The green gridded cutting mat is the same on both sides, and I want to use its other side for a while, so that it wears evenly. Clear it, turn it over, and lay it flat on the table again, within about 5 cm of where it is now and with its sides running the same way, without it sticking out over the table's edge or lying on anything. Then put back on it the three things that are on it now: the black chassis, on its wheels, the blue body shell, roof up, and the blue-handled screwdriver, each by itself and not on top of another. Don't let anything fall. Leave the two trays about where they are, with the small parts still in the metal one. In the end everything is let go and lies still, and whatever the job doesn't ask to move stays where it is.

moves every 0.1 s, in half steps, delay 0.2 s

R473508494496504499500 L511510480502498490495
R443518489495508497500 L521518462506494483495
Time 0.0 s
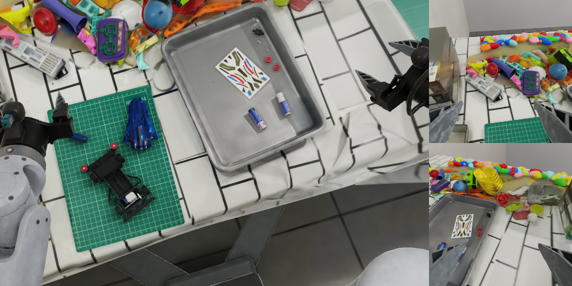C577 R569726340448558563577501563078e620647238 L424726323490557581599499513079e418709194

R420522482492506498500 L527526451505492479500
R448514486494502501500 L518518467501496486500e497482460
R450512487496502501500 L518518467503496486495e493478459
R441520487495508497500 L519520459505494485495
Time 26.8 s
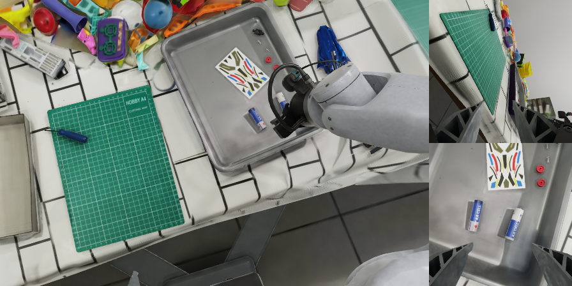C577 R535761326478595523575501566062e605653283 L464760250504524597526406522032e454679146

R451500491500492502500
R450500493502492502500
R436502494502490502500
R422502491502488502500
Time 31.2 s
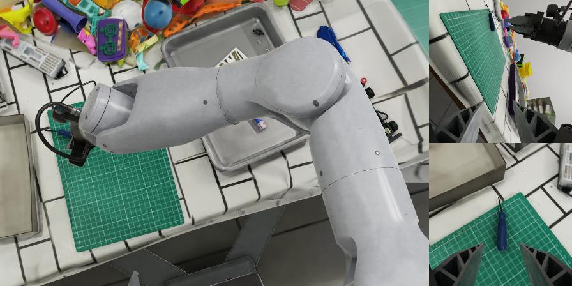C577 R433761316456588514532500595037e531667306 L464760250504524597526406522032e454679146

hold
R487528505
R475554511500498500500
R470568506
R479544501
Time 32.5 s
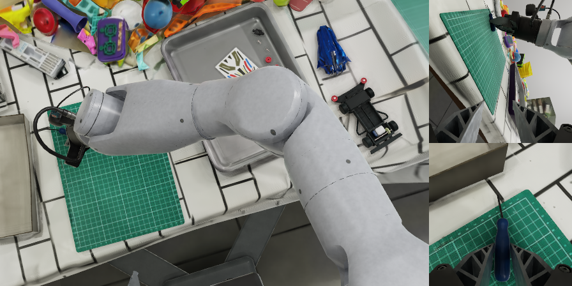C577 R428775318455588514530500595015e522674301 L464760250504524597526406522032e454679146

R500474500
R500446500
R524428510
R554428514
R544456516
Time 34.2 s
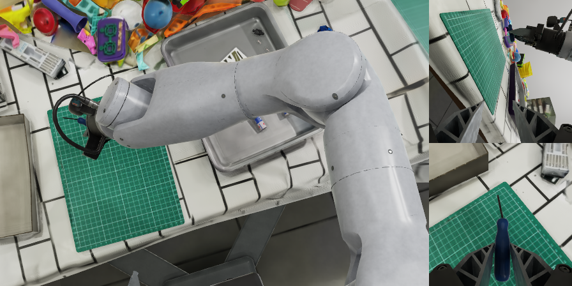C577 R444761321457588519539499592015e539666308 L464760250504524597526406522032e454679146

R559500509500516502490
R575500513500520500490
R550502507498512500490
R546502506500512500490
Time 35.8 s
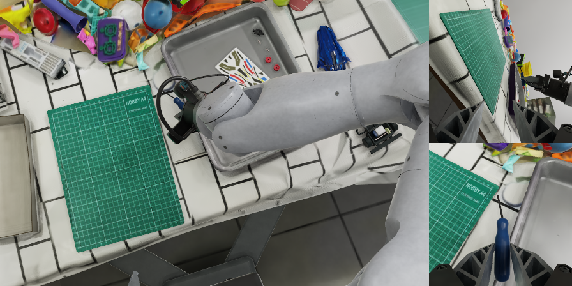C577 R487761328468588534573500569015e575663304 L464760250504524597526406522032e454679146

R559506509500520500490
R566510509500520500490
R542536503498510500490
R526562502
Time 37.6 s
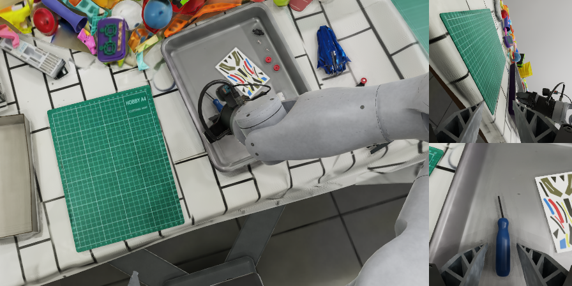C577 R504769330474589538582500557031e582666300 L464760250504524597526406522032e454679146

R453456508
R479482501
hold
hold
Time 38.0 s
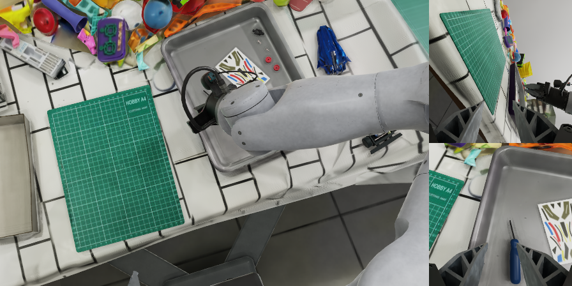C577 R497761332474588539583500556031e581663301 L464760250504524597526406522032e454679146

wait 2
R470500504498504500493
R442500512496508499493
R426498512496508499500
R426498512496508499491
R424498512496508499491
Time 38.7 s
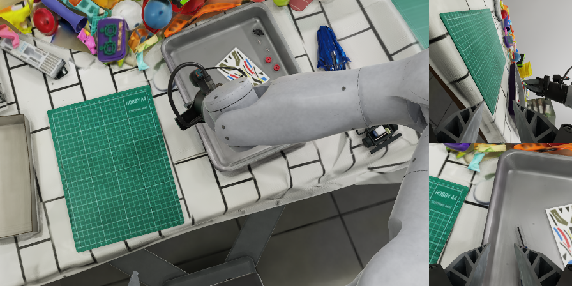C577 R489761333477590538586500552025e573665304 L464760250504524597526406522032e454679146

R428500510496508499495
R426500508496508499492
R424500510497510497493
R426500510498508498500
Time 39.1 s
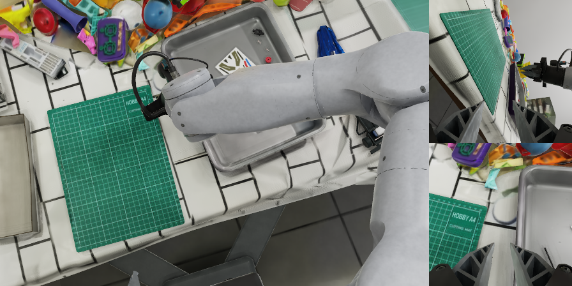C577 R476760336481591537589500545013e559668307 L464760250504524597526406522032e454679146

R426502508496508499500
R426506508494510499500
R430506509496508499500
R431516505498508500491
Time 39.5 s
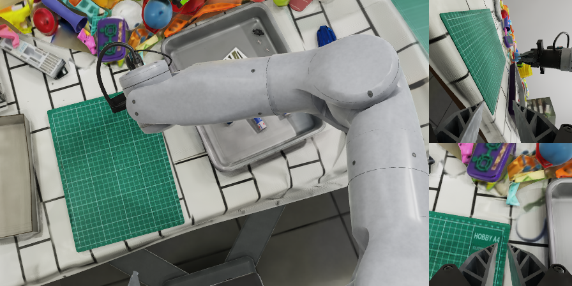C577 R462761339486593535592500538010e544671307 L464760250504524597526406522032e454679146

R434526504500510500491
R437526498500508500500
R460516495
R470514497500504502500
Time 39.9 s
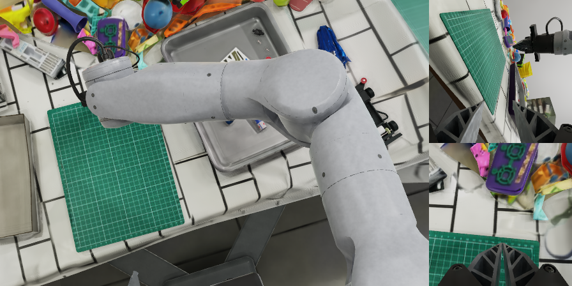C577 R450765341488593536595499532000e530674303 L464760250504524597526406522032e454679146

R473518502
R470518497498504500500
R476516497
R478512497500504500500
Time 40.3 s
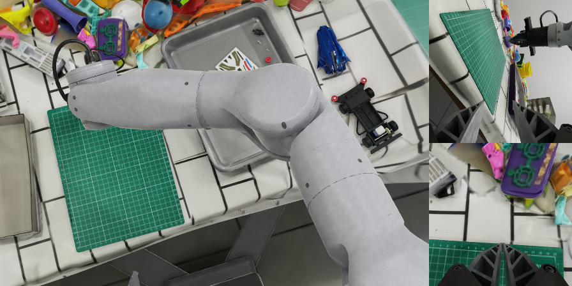C577 R445767341489593536595500530000e523676300 L464760250504524597526406522032e454679146

R484510498
R486508497
R490508498
R490508500500502500500
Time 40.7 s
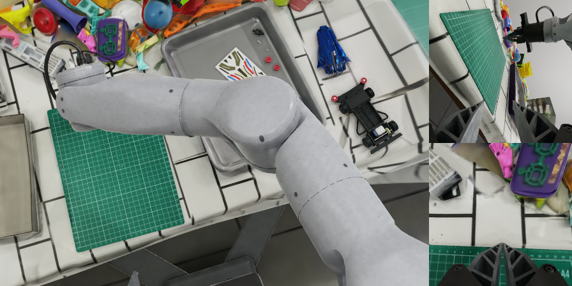C577 R441770341490593536596500528000e517678296 L464760250504524597526406522032e454679146

R490508500
R488508497
R492506498
R497502497
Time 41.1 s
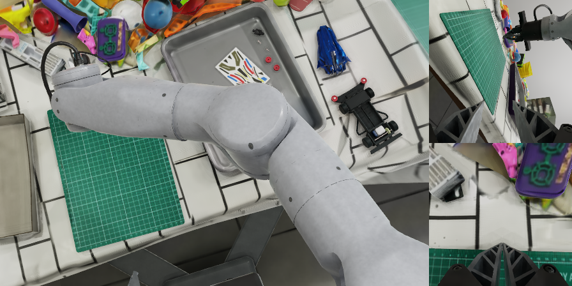C577 R440771341490593536596500527000e514679295 L464760250504524597526406522032e454679146

hold
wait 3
R500506502
R502510502
R502510500500502500500
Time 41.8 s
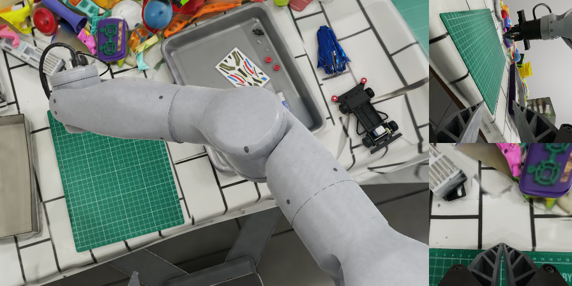C577 R439771341490593536596500527000e513679294 L464760250504524597526406522032e454679146

R500510500
R498512502
R498512502
R500510500
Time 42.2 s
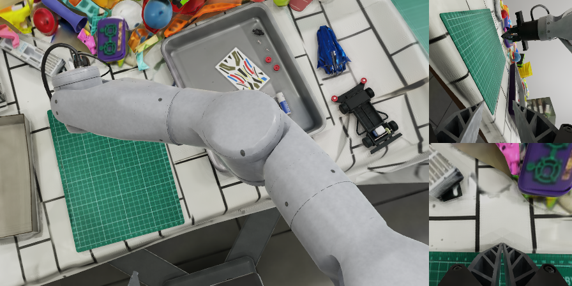C577 R439774341490593536597500526000e512680293 L464760250504524597526406522032e454679146

R500508498
R500506498
R498506498
R498508500
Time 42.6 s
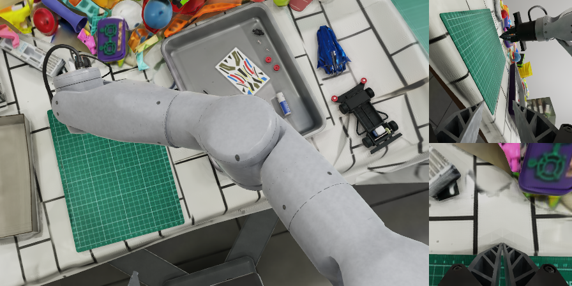C577 R440775341490593536597500526000e511681292 L464760250504524597526406522032e454679146

R500510498
R500500500
R500500500
hold
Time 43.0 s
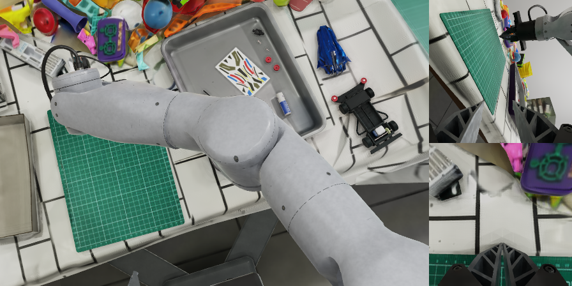C577 R439775342490593536596500526000e511681291 L464760250504524597526406522032e454679146

R497498497
R502502500
R505506497
R506506491
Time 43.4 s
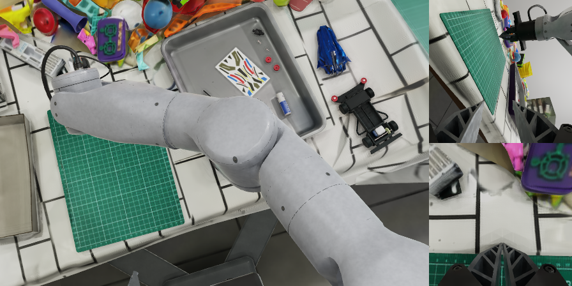C577 R439775341490593536596500526000e511681291 L464760250504524597526406522032e454679146

R507504485
R509504479
R507504479
R507506479
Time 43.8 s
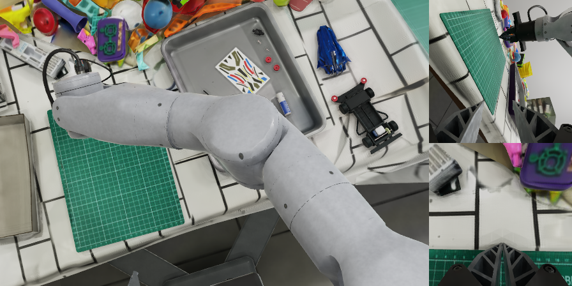C577 R440775340490592537597500526000e513681292 L464760250504524597526406522032e454679146

R507504479
R507504479
R507504479
R507504479
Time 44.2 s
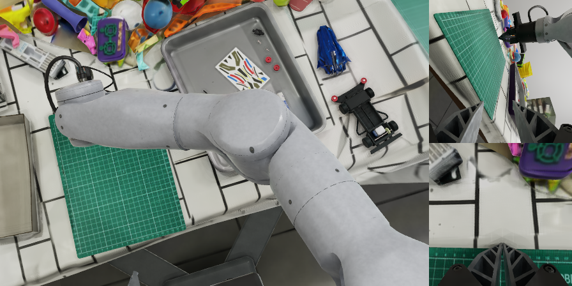C577 R441775336490592537597500526000e515682294 L464760250504524597526406522032e454679146

R507506477
R507506479
R507506479
R507506477
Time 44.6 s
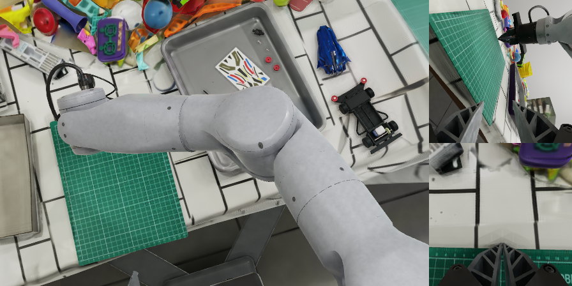C577 R442775333490592537597500526000e518682295 L464760250504524597526406522032e454679146

R507506477
R507506477
R507506477
R505494489
